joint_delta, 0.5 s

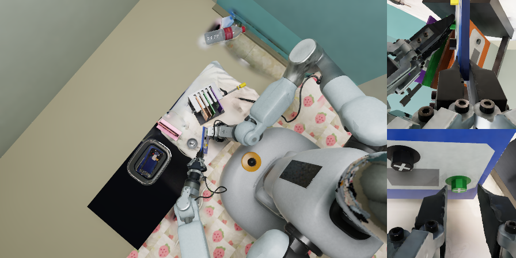R joints -5 59 -74 111 96 -22 62, 358 12 88, 42 20 -88, 56 -82 8, 22. L joints 62 -27 12 -104 130 -4 -26, 333 104 140, 35 -80 -48, 79 53 -31, 5. Camera 347 147 1286, 7 -8 -99, -78 -63 0

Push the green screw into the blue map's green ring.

R500493499519503503509501 L434445480658348430323495
